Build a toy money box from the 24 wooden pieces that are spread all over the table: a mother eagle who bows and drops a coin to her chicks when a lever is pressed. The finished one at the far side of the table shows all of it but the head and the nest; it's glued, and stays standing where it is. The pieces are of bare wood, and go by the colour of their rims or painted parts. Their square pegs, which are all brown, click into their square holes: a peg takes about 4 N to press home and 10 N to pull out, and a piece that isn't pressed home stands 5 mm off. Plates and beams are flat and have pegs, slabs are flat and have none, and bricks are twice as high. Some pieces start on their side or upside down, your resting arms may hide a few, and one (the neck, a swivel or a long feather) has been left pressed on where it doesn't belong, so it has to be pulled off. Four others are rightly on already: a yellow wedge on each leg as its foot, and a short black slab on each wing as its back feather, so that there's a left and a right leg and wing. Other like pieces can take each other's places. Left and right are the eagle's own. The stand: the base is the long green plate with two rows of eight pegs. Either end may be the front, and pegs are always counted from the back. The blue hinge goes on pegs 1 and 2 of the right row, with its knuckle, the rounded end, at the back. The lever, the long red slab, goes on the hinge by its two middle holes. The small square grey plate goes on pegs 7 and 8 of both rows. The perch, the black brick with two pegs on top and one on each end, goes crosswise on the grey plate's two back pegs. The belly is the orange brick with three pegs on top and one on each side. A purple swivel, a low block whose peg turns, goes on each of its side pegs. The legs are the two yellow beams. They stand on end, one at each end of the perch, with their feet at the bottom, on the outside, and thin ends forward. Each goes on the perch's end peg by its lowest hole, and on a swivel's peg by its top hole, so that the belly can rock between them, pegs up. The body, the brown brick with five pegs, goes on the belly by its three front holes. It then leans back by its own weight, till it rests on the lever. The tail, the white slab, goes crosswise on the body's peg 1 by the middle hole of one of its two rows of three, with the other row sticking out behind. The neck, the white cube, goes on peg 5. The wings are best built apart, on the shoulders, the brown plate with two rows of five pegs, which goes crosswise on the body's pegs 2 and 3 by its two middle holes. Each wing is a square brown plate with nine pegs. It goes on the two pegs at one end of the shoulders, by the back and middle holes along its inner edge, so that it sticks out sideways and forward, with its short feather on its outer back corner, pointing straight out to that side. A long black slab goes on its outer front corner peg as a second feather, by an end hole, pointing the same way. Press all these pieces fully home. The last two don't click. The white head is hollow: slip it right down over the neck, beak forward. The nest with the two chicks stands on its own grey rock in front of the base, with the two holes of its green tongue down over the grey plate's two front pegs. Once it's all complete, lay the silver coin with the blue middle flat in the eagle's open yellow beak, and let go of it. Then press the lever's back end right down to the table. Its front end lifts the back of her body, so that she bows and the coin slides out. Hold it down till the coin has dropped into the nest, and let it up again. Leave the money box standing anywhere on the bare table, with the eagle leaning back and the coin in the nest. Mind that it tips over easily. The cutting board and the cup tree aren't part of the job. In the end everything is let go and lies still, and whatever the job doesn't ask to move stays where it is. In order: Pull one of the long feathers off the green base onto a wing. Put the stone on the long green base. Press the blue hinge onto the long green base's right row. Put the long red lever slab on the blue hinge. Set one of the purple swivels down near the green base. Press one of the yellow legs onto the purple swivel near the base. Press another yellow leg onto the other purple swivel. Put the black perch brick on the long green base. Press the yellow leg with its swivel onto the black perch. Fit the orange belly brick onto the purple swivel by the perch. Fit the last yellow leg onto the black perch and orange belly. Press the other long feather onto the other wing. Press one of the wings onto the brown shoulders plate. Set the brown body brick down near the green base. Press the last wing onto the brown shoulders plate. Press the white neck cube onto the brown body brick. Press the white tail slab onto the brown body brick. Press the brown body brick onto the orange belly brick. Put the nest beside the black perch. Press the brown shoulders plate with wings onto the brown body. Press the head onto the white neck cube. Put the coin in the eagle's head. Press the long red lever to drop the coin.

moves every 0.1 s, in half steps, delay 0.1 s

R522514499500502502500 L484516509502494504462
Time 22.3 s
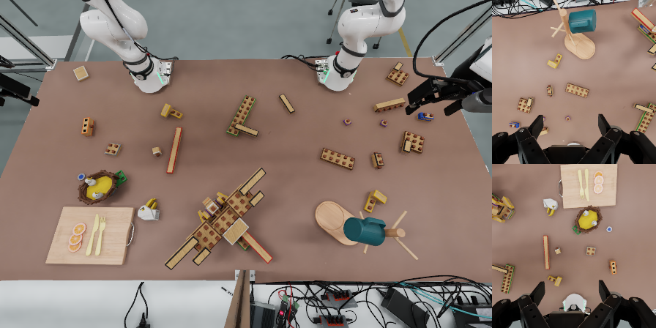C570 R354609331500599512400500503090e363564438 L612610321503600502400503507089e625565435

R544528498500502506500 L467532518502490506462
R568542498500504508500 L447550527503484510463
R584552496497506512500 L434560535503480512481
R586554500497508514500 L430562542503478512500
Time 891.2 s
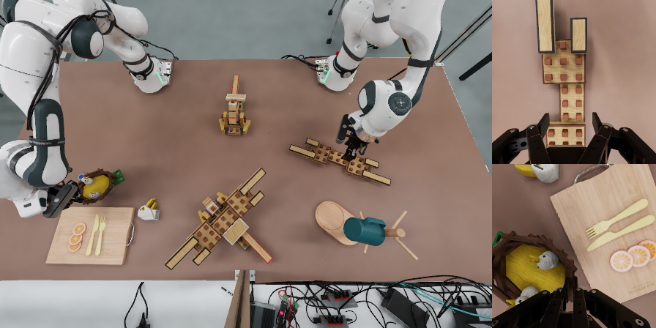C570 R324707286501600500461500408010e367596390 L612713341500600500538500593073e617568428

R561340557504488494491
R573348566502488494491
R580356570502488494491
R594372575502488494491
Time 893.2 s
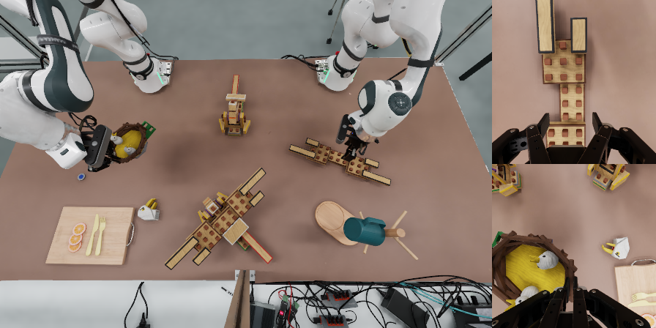C570 R382670316512599507490508401010e370568426 L612713341500600500538500593073e617568428

R556486509
R560486509496500502491
R564484507494500502491
R574484508494498502491
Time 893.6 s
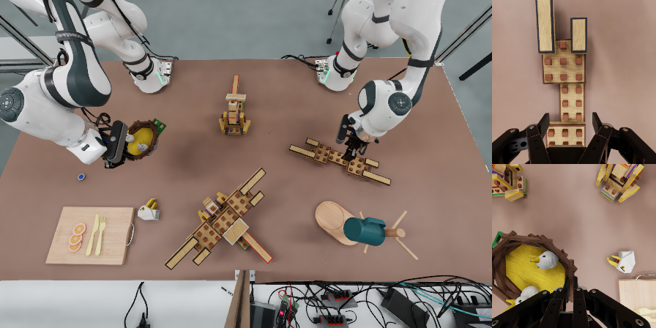C570 R394671319512599507495508400010e371567428 L612713341500600500538500593073e617568428

R558482505494500502491
R562482505496498504491
R564482503494498504491
R576482502494498504491
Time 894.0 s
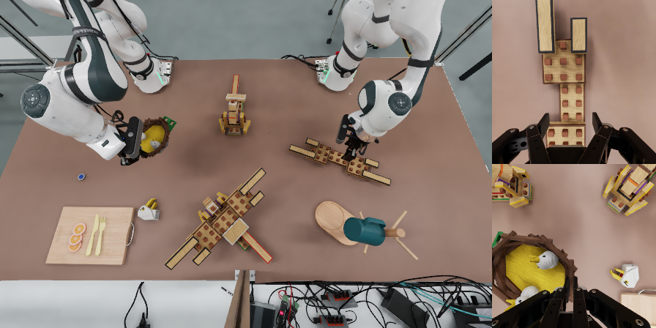C570 R405672322512599507500507400010e373567429 L612713341500600500538500593073e617568428

R558482499494500502491
R562482497494500502491
R564484495494498504491
R576484494494496504491
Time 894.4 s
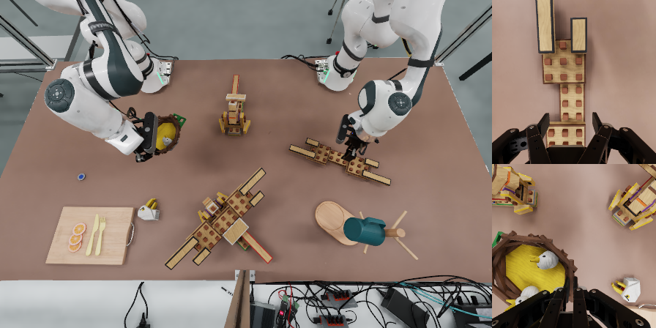C570 R416672325512599507505506400010e375567430 L612713341500600500538500593073e617568428

R563484489496498504491
R569486486496498504491
R571488478494498504491
R584490472494498506491
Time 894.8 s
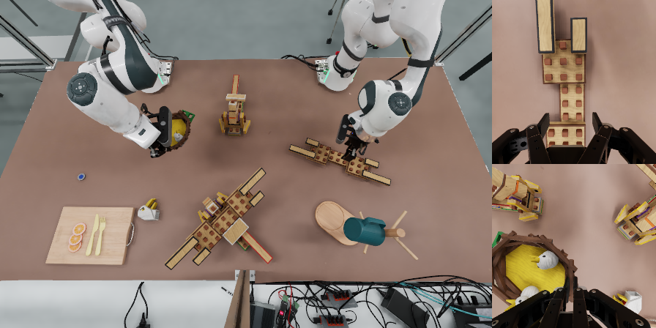C570 R427672329512599507511506401010e377567430 L612713341500600500538500593073e617568428

R568492467494500506491
R576498462496498506491
R580502458496498506491
R590504457494496506491
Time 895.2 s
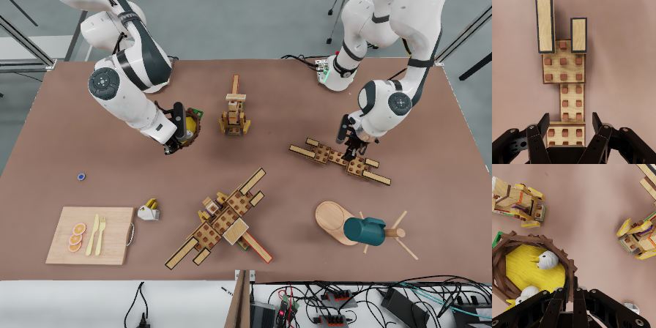C570 R438672331511599506516504401010e379568429 L612713341500600500538500593073e617568428

R574502456494498506491
R578508454494498506491e560534459
R583514452496498506491e564540455
R591518449494496506491
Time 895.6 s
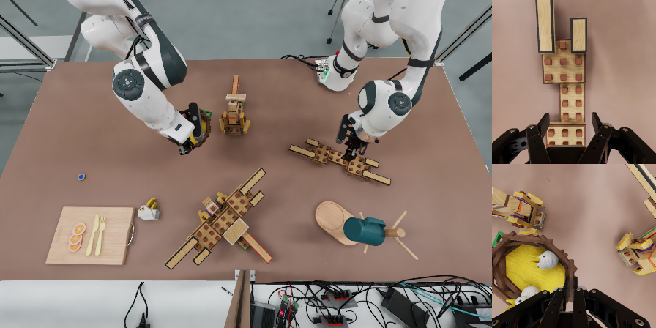C570 R449674330509599505521503402010e384571426 L612713341500600500538500593073e617568428

R577514450496498504491
R577522446496498506491
R577530442496498506491
R585536438496496506491
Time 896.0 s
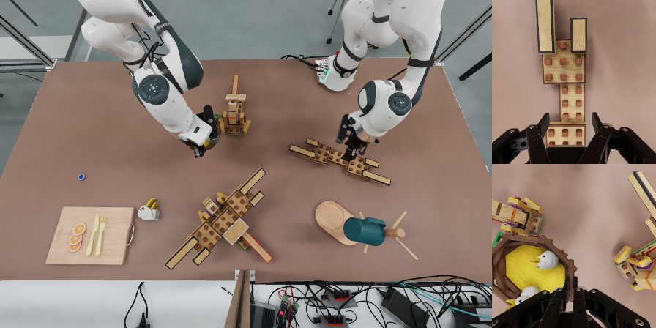C570 R459677329508600505526502404010e391575422 L612713341500600500538500593073e617568428

R571530446496498506491
R569540445496496506491
R567548445494494506491
R571554444494492506491
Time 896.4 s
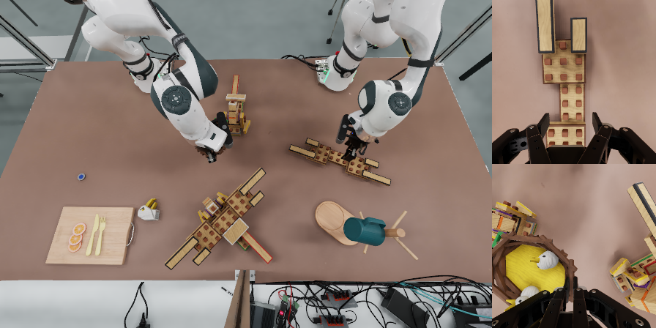C570 R469684326507600504531502405010e398580417 L612713341500600500538500593073e617568428

R559542445494494506491
R559552451494492506491
R556560457494490506491
R560570461492488508491
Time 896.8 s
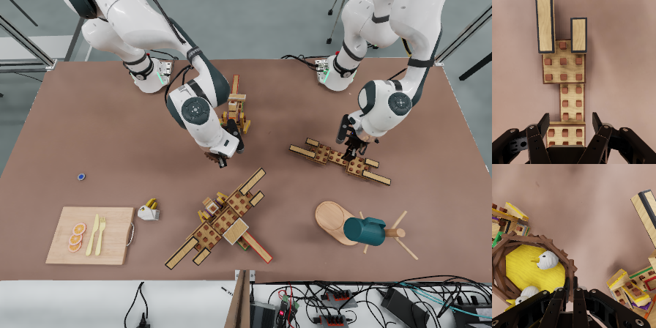C570 R476692324505600504535502406010e404587413 L612713341500600500538500593073e617568428

R550556465492490506490
R543554478492490506491
R535546488494490506491
R528538495494492506491
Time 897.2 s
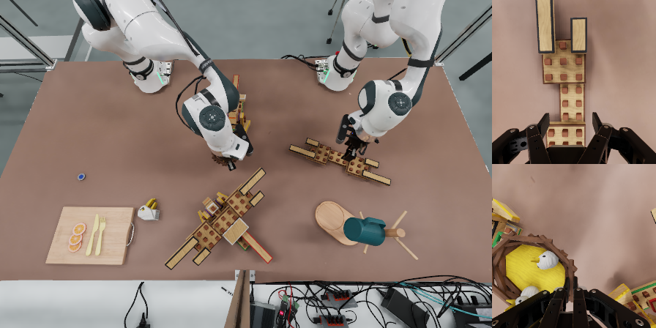C570 R482700324503600503539502408010e408593410 L612713341500600500538500593073e617568428

R524532497494492504491
R518524491494494504491
R512520493494496504491
R504516494494498504491
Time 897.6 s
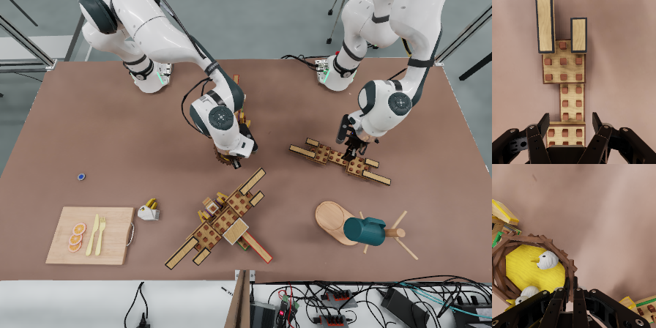C570 R486706328501600503544502410010e411595410 L612713341500600500538500593073e617568428

R502514496494500502491
R502512496
R500508498
R500506500
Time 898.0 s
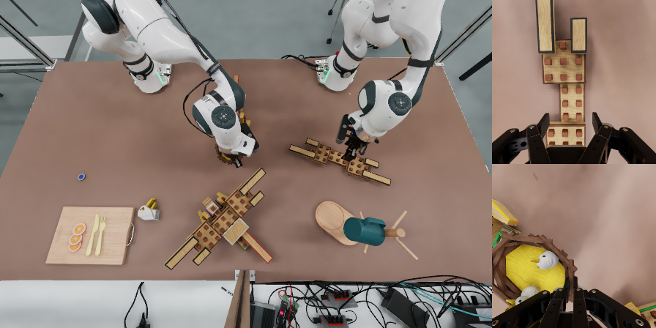C570 R487709330501600502545501411010e411595411 L612713341500600500538500593073e617568428

R498502500
R498498496
R496494492
R497490488
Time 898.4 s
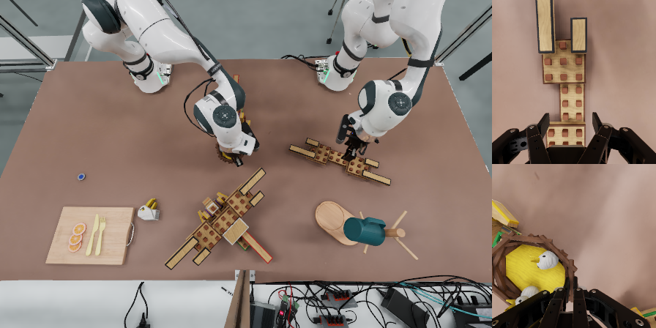C570 R487711331501600502546501411010e412595411 L612713341500600500538500593073e617568428

R495488488
R495488488
R495490488
R495492490
R496494494
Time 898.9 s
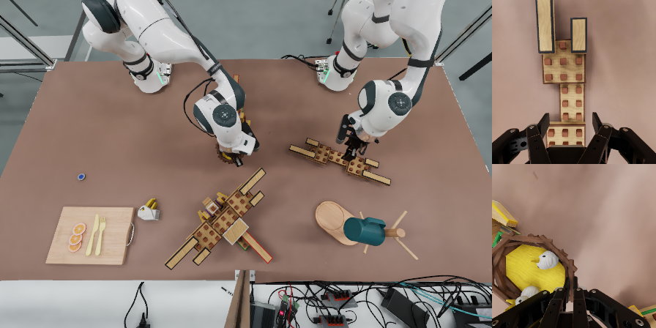C570 R487710331501600501545500411010e412595411 L612713341500600500538500593073e617568428

R498498498
hold
hold
hold
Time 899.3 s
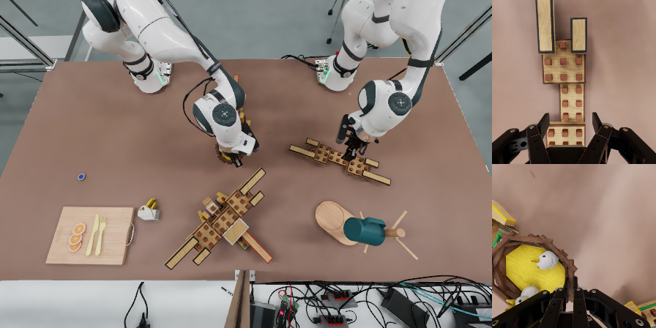C570 R486709330501600500544500410010e412595412 L612713341500600500538500593073e617568428

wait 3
R499500514
R499498524
R500496532
R500492534498500498491
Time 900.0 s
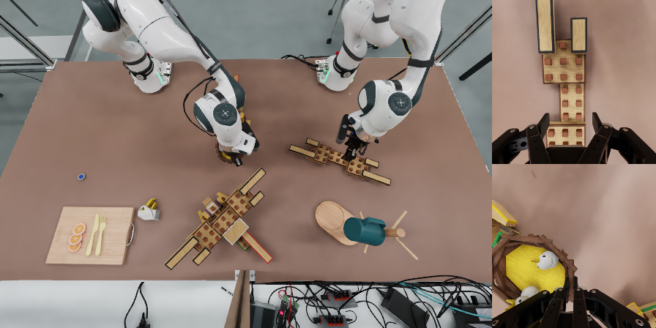C570 R487710331500600500544500410010e412594412 L612713340500600500538500593073e617568428

R500490530
R497490524
R495496516
R496504508
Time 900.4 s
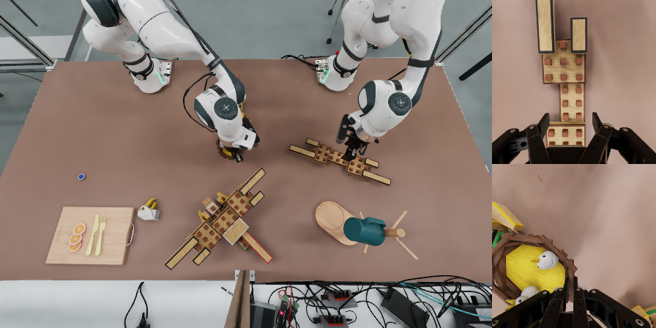C570 R487709335500600500544500410010e411592414 L612713340500600500538500593073e617568428

R498510504
R500512500
R502508500
R504504498
